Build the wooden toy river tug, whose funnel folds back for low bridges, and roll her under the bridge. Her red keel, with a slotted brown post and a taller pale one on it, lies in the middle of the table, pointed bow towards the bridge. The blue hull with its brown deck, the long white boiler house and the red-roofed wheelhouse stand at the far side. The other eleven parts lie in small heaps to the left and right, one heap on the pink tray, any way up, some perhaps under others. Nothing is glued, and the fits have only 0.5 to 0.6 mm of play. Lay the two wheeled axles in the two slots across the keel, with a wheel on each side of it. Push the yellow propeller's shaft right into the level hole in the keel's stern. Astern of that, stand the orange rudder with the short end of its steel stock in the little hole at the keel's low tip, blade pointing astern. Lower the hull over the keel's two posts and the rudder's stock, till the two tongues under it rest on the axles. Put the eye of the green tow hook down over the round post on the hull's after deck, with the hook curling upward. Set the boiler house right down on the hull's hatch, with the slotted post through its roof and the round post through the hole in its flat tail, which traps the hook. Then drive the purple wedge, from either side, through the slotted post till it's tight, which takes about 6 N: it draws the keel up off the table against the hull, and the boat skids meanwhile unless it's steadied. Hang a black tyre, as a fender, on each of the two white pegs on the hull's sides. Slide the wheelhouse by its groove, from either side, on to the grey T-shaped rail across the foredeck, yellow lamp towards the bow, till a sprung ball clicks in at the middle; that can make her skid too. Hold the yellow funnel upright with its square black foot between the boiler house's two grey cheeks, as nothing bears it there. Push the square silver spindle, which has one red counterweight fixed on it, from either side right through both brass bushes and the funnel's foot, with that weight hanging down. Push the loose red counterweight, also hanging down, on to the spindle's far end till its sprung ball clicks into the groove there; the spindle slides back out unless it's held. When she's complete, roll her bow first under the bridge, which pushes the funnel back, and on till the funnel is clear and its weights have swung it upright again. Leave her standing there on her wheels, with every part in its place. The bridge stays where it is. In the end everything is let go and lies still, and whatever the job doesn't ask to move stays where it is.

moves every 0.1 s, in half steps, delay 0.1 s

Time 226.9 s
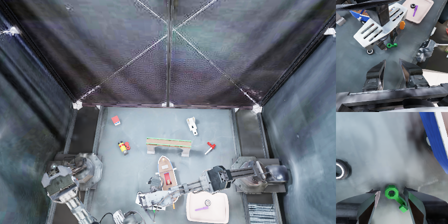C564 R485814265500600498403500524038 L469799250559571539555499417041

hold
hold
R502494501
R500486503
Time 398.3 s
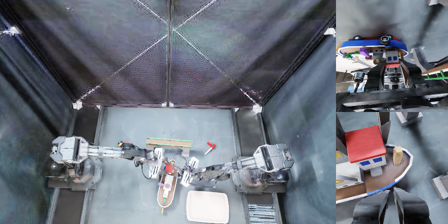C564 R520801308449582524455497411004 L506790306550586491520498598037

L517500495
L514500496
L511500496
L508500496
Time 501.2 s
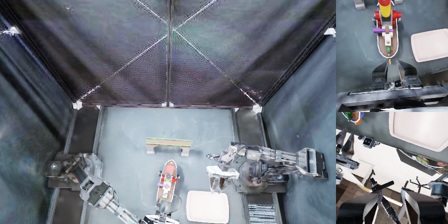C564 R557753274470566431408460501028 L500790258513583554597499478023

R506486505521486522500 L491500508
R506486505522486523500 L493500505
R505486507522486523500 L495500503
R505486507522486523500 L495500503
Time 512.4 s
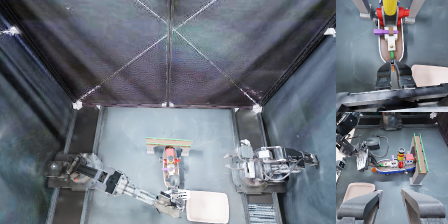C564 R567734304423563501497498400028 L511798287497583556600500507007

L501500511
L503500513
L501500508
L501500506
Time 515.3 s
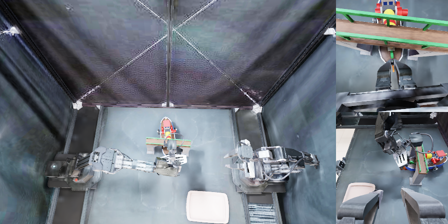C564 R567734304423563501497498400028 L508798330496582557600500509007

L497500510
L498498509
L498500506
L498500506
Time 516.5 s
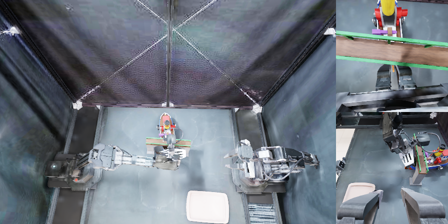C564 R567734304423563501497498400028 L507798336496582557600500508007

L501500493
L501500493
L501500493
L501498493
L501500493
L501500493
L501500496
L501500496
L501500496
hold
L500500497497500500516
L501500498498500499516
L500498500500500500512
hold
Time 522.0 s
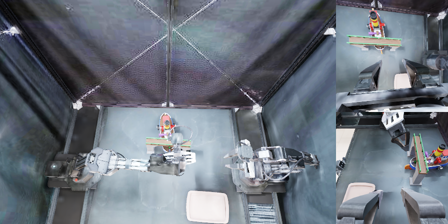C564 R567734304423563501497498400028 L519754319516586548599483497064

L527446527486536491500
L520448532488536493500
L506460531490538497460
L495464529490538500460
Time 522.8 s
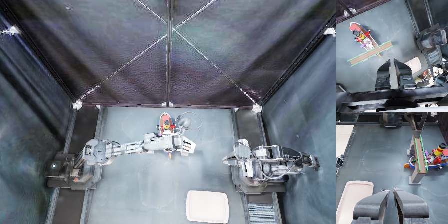C564 R566735305424565501498500400004 L523745327531592526588483455008

R463502537502500491500 L470482527493540499500
R459498539503494493500 L466486526493540499500
R454498548503494493500 L464488525493540499500
R453496549502492494500 L464488522491540498500
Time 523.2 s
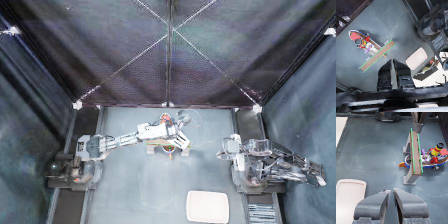C564 R559738313430571502500503400003 L518745332533594512571484432004

R451494551501490498500 L464490522491538495500
R450494552500490500500 L462492521491538492500
R450492552500490503500 L462492521492538488500
R449490554501488506500 L462494521493538487500
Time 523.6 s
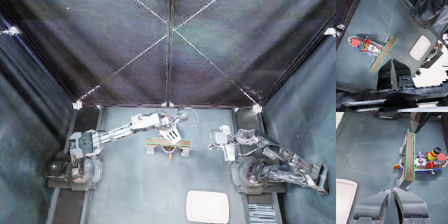C564 R551740321433574499506505400003 L512746336534594501553481417004

R450490555501486508500 L462496521493538484500
R450490555501486508500 L462496521491536482500
R452492553500486510500 L464496519494536479500
R453494552500486510500 L465496521493534477500
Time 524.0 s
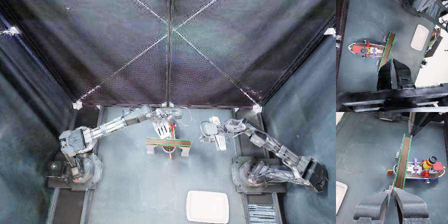C564 R543742331433574494515505401003 L506747340538592488529476407004

R453498552500486513500 L467498522494532472500
R454498550500486513500 L468498523495530471500
R455504549500486513500 L469498526498526468500
R455506546500486513500 L469496526500524464500
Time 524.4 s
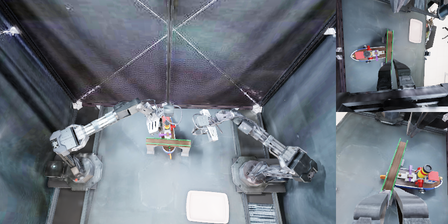C564 R534746342431571486525505403003 L499749345547585476500473404004

R458512543499486514500 L472500529502522463500
R457514540499486514500 L473502530503520461500
R460520537497488513500 L472508534506514461500
R462522534497490510500 L471508539508510458500
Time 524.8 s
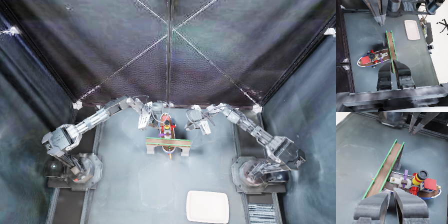C564 R526754350430568478534505406003 L494750351559575471478480405004

R466526529497490510500 L473518540511506458500
R468530523495490509500 L472524544513504459500
R472532519495492509500 L473540543513500464500
R477532515494494508500 L472550541512498466500
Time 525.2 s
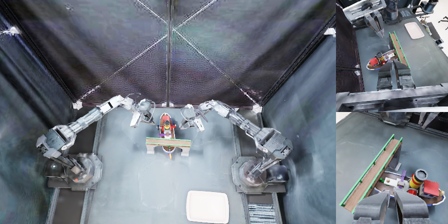C564 R521765355431566470540502409003 L488755359573562472467497406004

R484512510497496507500 L482538529506494477500
R488506506497498507500 L487548516500494484500
R489508507497498507500 L493564505499496489500
R489512504496496505500 L495576503498498490500
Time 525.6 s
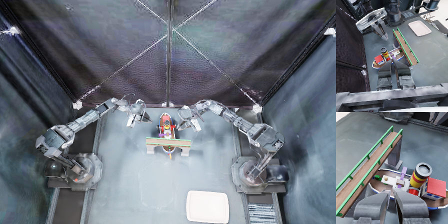C564 R518773357431564466543498410003 L485763363581554476466510407004

R492514501495496503500 L499582494491498498500
R493516499495496503500 L504584485487500503500
R493516499495498503500 L509584476486502504500
R497516497493498502500 L514584467485504506500
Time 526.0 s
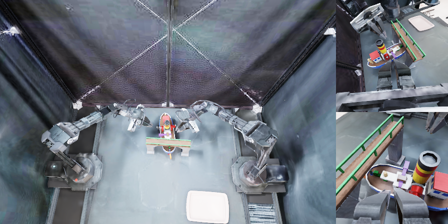C564 R517782357433564461545493411003 L485776363581553475465510407004

R498518496493498502500 L516582459484506507500
R499516494493498502500 L514574457485508506500
R503522490492498501500 L508548471489504504500
R504524488491498498500 L504524483490500502500
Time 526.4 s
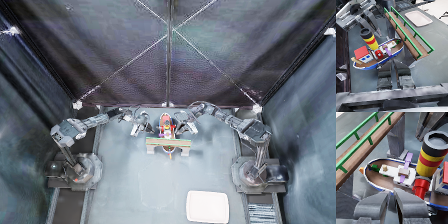C564 R517790357435563457545487412003 L487789358577555468460504409004

R504516488493498499500 L502510488492498501500
R503496493 L510512488493498499500
R501482493 L517518488494498501500
R495478493 L523520488
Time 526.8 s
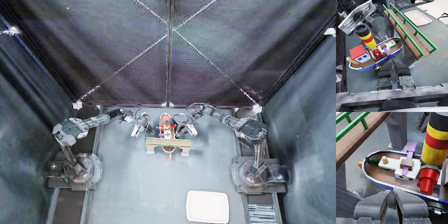C564 R518796356437563455545482413003 L487791357577555467460502409004

R489482491 L524514489
R486484489 L523510493
R483484489 L518506494
R480482486501498506500 L511502496
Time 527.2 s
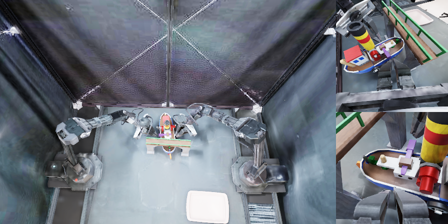C564 R517798356437563455544481412003 L490794356576555467459501409004

R479480485502498507500 L508500496
R479478485502498507500 L508500496
R479472485502496507500 L507500498
R481470485502496507500 L505502497
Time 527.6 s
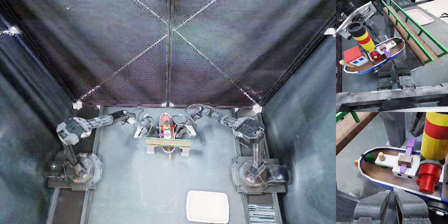C564 R517800356437563455543481412003 L490794356577555467459501409004

R481468485504496508500 L505500497
R483466486504496508500 L503500497
R483466486504496508500
R484468487502496507500
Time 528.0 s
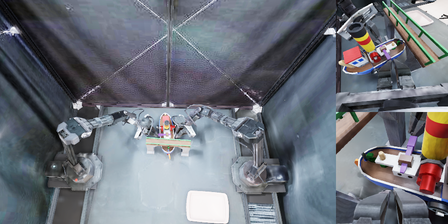C564 R516800355437563455544481412003 L491794356577554467460500408004

R486470489502496507500
R488474493503498505500
R493482497
R502496504
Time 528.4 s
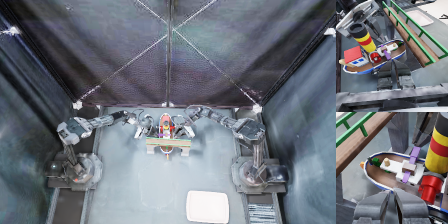C564 R513796352436562454546483413003 L491794356577554467460500408003

R510508516
R512508517
R511508514
R508508509
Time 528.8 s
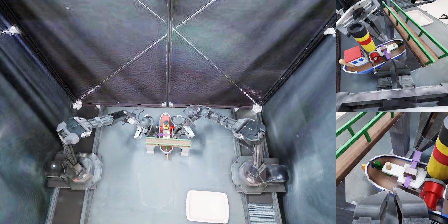C564 R513795353436562454546484413003 L491794356577554467460500408003

R505508504
R503506500
R501506498
R501504498
hold
R506498502 L493496502
R512492504 L489490504
R518480509 L479480506
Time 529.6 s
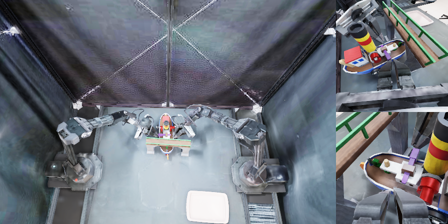C564 R514796354436562455546484413003 L491794356577554466460500408003

R521470512 L472472513
R526456513 L462464518
R527446514 L454460522
R532436518 L448450523
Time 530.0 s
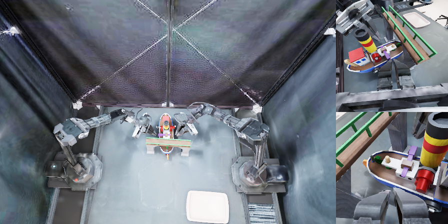C564 R518792356436562454545483413003 L488789356577554465458500409003

R534428522 L446444523
R534422525 L444442524
R534422525 L447440524
R521444515 L464460519
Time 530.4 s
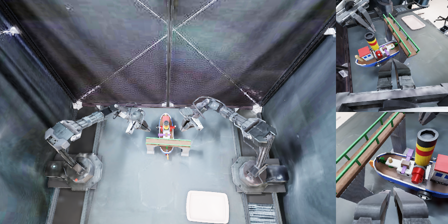C564 R525782360436562454545482413003 L480780359577554465459499409003

R508468506 L480478515
R500484500 L488492511
R497486500 L492494509
R496486499 L492494509
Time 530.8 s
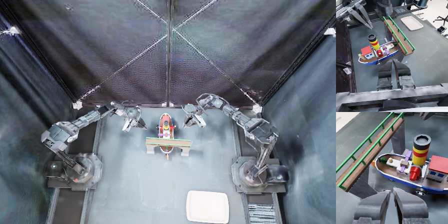C564 R527778361436562455545482413003 L477777360577554465458500409003

R497488497 L495496509
R497490497 L498496506
R498494499 L499498504
R498496499
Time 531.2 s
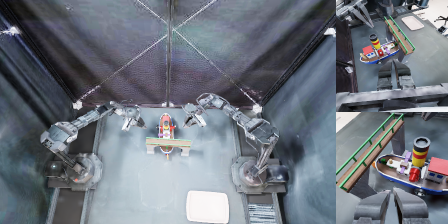C564 R527777361436562455545483412003 L477776361577554466459500409003

hold
hold
hold
R503488503499500502540 L493490502500500500540
R509476505500500500540 L488478506500500500540
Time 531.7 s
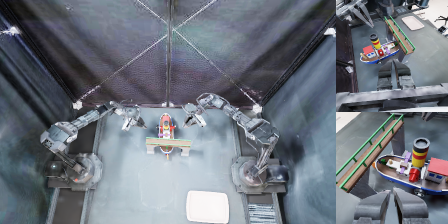C564 R527776361436562455545483412010 L476776361577554466460500409010

R514462511500500500540 L482464509500500500540
R519460515500500500529 L481460508500500500528
R522460518500502500516 L481462508500500500515
R522462518500502500505 L482464506498500499505
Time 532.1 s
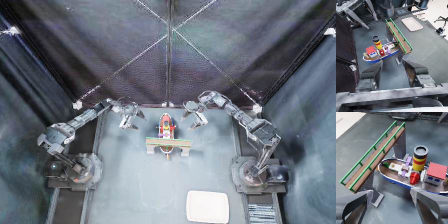C564 R528771362436562454546483413060 L474771362577554467460500408059

R514476514 L489476504
R508492509 L496488502
R505500507 L498496499
R503500505
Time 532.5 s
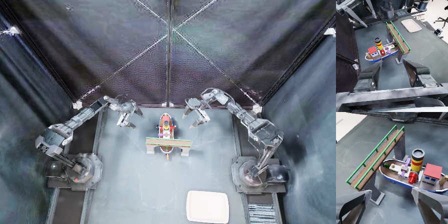C564 R530766363436561454546483413065 L471767363577554467460500408064

R503502505
R503502505
R503502505
R502500504
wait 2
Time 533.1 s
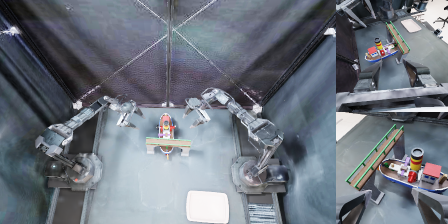C564 R531766364436562454546483413065 L471766363577554466460500408064

hold
hold
hold
hold
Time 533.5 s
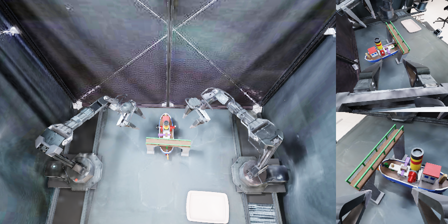C564 R531766364436562454546483413065 L471766363577554466460500408064

hold
hold
hold
hold
